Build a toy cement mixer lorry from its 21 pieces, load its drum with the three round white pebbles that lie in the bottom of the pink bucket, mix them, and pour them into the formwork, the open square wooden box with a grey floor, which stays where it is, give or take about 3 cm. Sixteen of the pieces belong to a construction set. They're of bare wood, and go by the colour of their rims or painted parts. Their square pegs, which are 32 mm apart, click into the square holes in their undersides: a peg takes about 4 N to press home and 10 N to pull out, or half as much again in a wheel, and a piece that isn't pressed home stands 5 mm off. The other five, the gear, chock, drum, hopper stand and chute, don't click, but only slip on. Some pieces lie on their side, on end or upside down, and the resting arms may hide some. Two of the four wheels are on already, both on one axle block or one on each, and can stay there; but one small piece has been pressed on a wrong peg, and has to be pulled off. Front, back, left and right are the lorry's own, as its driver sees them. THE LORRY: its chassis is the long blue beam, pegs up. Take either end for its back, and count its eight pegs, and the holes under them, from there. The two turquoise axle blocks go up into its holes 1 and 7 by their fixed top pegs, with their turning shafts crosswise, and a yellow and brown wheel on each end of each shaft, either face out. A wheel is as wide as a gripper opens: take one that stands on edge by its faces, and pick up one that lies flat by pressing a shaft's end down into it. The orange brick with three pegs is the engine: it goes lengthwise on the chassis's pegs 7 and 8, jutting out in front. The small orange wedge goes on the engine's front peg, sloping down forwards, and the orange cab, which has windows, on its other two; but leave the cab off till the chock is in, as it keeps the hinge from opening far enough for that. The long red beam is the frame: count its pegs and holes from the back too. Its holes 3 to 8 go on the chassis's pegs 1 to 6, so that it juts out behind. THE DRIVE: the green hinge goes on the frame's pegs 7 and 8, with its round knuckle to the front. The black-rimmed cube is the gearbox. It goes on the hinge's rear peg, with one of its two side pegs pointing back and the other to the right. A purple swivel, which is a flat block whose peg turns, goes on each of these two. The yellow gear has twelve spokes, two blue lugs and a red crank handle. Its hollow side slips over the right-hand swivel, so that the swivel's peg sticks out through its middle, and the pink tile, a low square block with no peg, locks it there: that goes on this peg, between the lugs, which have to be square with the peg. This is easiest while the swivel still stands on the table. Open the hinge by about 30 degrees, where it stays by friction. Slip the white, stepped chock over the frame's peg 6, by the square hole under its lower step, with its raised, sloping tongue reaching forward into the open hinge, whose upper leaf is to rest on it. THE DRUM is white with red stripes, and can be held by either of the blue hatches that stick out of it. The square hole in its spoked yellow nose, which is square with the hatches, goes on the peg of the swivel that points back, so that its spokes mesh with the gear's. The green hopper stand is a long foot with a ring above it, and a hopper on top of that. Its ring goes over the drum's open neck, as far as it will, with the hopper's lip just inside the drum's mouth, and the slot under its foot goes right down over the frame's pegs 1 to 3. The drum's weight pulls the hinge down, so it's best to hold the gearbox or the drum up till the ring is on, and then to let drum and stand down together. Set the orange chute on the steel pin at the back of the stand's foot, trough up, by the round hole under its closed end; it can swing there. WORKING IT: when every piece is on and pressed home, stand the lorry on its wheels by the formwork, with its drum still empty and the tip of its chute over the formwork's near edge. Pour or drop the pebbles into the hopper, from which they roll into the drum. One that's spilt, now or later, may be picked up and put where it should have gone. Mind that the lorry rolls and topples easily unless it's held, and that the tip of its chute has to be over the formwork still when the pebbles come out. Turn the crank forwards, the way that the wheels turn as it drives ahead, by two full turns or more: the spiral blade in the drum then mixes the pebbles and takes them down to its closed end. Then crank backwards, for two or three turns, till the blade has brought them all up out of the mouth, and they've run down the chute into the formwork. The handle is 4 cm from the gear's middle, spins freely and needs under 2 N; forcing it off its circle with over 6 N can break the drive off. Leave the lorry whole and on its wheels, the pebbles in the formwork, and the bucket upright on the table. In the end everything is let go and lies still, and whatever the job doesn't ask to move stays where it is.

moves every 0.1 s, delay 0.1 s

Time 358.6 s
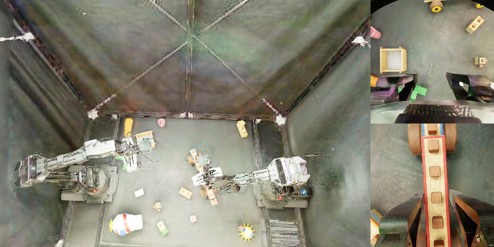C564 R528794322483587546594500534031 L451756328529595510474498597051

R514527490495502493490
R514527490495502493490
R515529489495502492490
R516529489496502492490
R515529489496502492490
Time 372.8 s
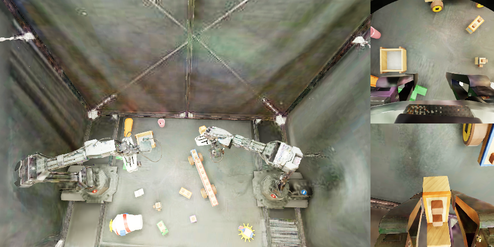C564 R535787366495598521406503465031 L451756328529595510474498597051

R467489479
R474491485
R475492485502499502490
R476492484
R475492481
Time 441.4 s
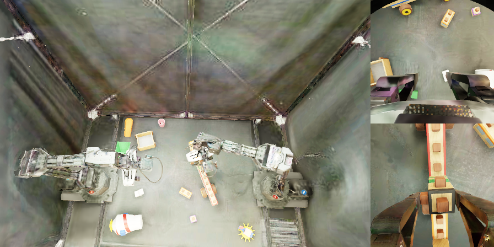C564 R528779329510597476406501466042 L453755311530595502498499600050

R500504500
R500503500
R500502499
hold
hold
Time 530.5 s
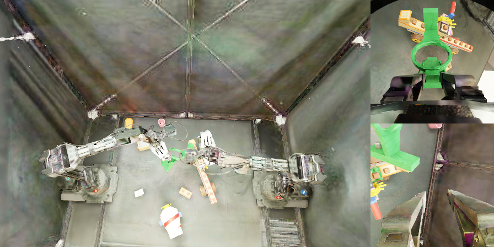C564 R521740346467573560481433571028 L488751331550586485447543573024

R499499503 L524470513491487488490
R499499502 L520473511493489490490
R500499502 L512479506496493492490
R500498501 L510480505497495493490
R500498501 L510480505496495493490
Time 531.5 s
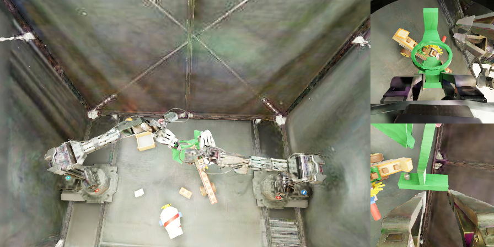C564 R521740347468573561481432571028 L498743338563576484440561552024

L507480504499496494490
L505483502500498495490
L503484500500499495490
L502486500500500496490
L502485500501500496490
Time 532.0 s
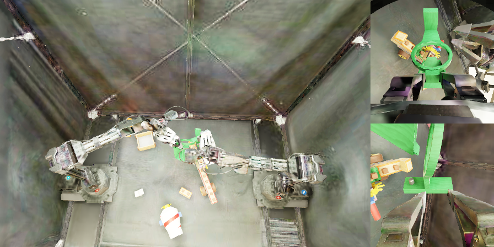C564 R521740347468573561481432571028 L499742339565574485440563549024

L501486499501500496490
L501486499501500496490
L501488499501500497490
L500488499502500497490
L499492499
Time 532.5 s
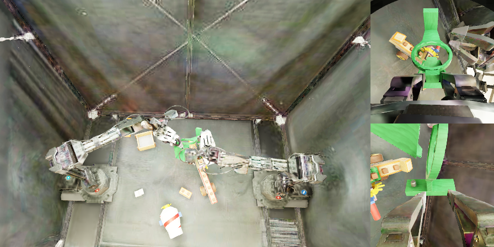C564 R521740347468573561481432571028 L500740339567573485441564549024

L499495500
hold
hold
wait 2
R500503503500499503500
R500505506500499505500
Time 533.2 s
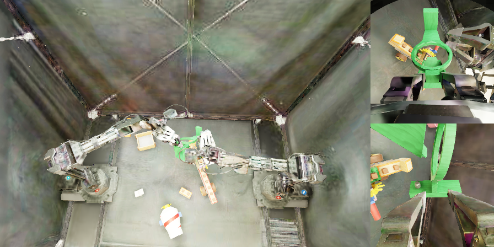C564 R520740347466572561482432571028 L499738339568572486441565549024

R500509510500500504500
R500511511
R501509507
R500510506
R499512506
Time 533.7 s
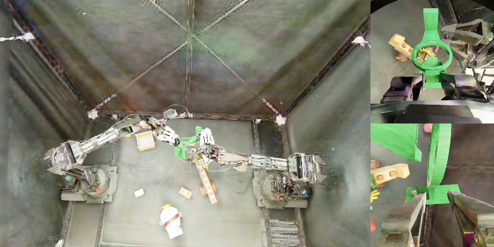C564 R519742350463570561485431571028 L499738339568572486441565549024

R498514507
R500512505
R501512505
R500512505
R500513505
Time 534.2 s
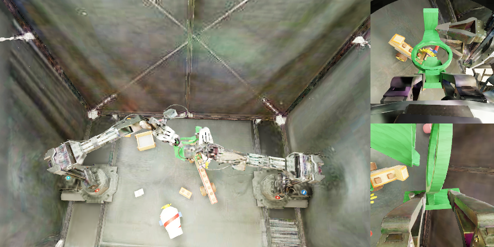C564 R518744353463570561485431571028 L499738339568572486441565549024

R500513505
R501512504
R501510502
R502507501
R503508501
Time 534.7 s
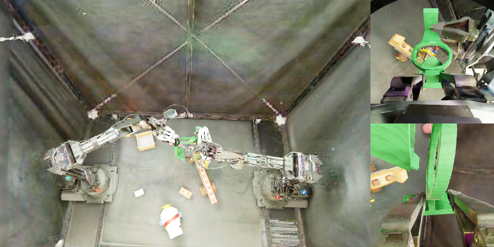C564 R517746354463570561485431571028 L499738339568572486441565549024

R503508501
R502507500
R502505501
R501503501
R501502500
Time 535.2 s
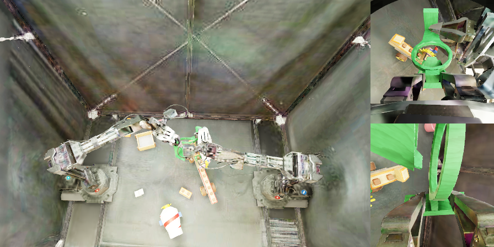C564 R518747354464571561484431571028 L499738339568572486441565549024

hold
hold
hold
R500500500500499500473
R500500500500499501473
R500500500500500501486
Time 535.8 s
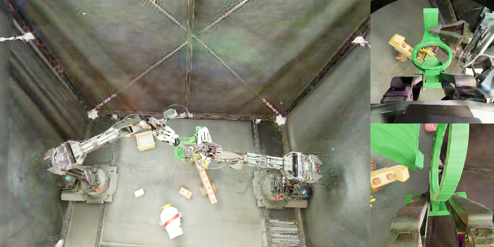C564 R518748354464571560484431571012 L499738340568572486441564549024

R501498500500500500493
R501499500500500500493
R501498500501500500493
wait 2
R500498499
R500498499
hold
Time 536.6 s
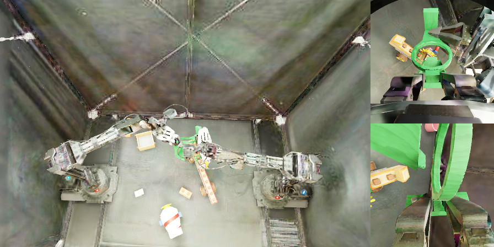C564 R518748354464571561484431571009 L499738340568572486441564549024

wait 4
L500501499500500500514
L500500498500500500512
L500501499500500501510
hold
L491492502
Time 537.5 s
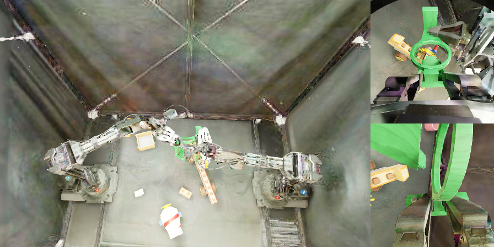C564 R518748354464570561484431570009 L499738339568572486441565549034

L484482504
L479476506500500499500
L476475509
L484483508
L492490505
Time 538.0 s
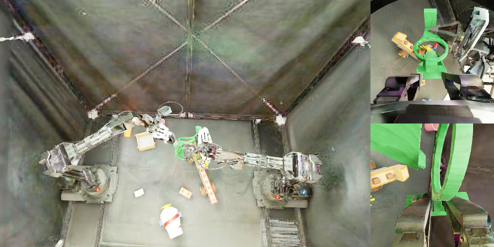C564 R518748354464570561484431570009 L493731340567572485442565549034

L498496504
L499498503
L499497504
L500498504
L499498503
hold
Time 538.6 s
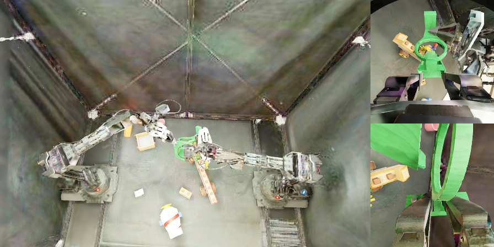C564 R518748354464571561484431571009 L491730340568572485442565549034

hold
hold
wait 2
R513505507496506499493
R525510514492512497493
R526510516493512497493
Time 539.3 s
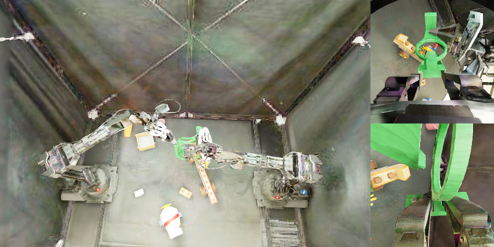C564 R520749355466572560486433573009 L491730341568572485442565549034

R530513516492514496493
R533515515490515495493
R528512512492512496493
R531513511492513496493
R534515509490514496493
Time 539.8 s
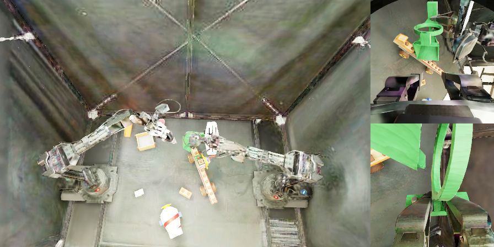C564 R533754361483581555500444583009 L491730341568572485442565549034

R528512507492511496493
R530512506491513496493
R534514504489515495493
R539515502487518495493
R542514502486519495493
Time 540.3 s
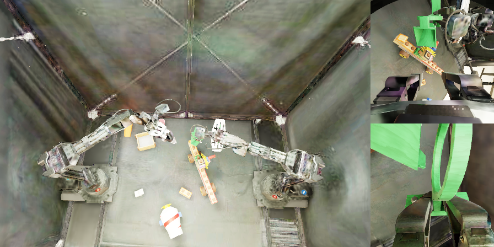C564 R547759364499590544516456589009 L491730341568572485442565549034

R539521500486517495493
R535528500487516495493
R527536500489513496493
R521542501491511497493
R516546501492509497493
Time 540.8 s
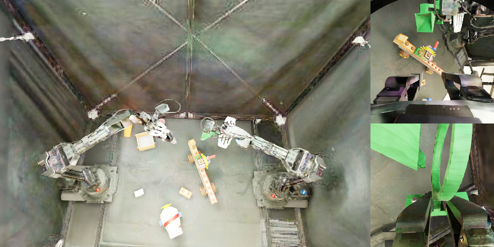C564 R560768364511595528535469589009 L491730341568572485442565549034

R517546500493508496493
R519546498493508496493
R520547497492508496493
R515535497494506497493
R514532497495505497493
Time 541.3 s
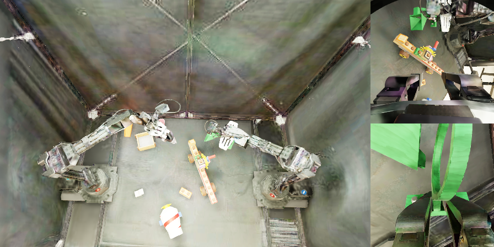C564 R567784365516597519545475586009 L491730341568572485442565549034

R513532495495505497493
R514532495495505497493
R512528495495504498493
R510521496496502498493
R508519496497502498493
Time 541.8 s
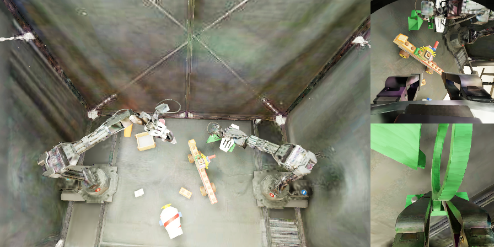C564 R570793364518597515549478584009 L491730341568572485442565549034

R507518496497501497493
R506518497497501497493
R506517497498500497493
R506516498498500498493
R506516497498500498493
